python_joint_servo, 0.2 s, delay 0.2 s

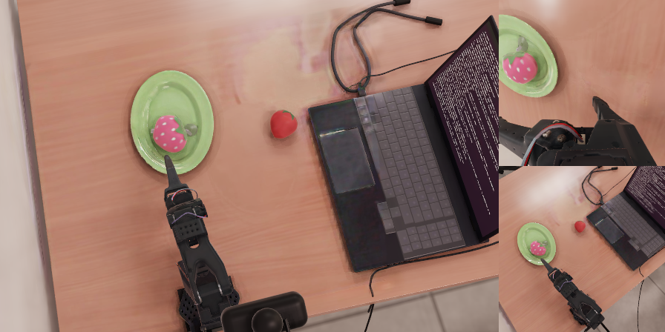R joints -4 -54 63 54 0, 166 9 59, 45 3 -89, -89 0 -45, 96. Camera -308 6 1423, 35 -10 -93, -27 -96 0
arm.servo_j([-0.064, -0.941, 1.099, 0.943, -0.001])
arm.gripper.move(0.096)

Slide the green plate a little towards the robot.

arm.servo_j([-0.025, -0.191, 0.440, 1.096, -0.043])
arm.gripper.move(0.052)
